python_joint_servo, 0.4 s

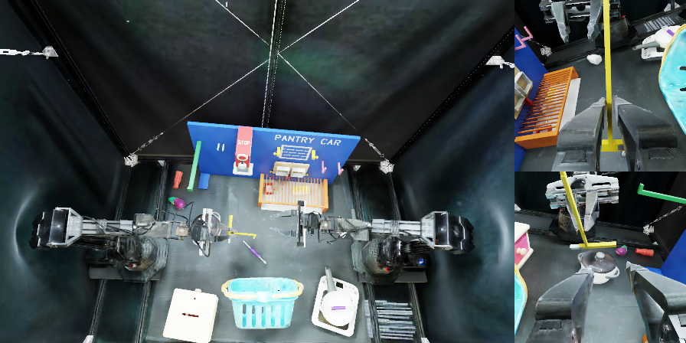R joints -14 -15 49 -22 -30 6, 66 -31 265, 5 99 -11, 98 -3 21, 31. L joints 10 -29 61 25 -20 -6, 35 101 237, 1 -98 -22, -96 5 -26, 4. Camera -231 66 1244, 45 -4 -89, 1 -100 5
right.servo_j([-0.249, -0.265, 0.856, -0.376, -0.521, 0.102])
right.gripper.move(0.031)
left.servo_j([0.168, -0.513, 1.060, 0.441, -0.352, -0.104])
left.gripper.move(0.004)

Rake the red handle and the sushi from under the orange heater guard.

right.servo_j([-0.241, -0.176, 0.798, -0.401, -0.609, 0.060])
right.gripper.move(0.030)
left.servo_j([0.336, -0.258, 1.119, 0.445, -0.793, -0.016])
left.gripper.move(0.000)
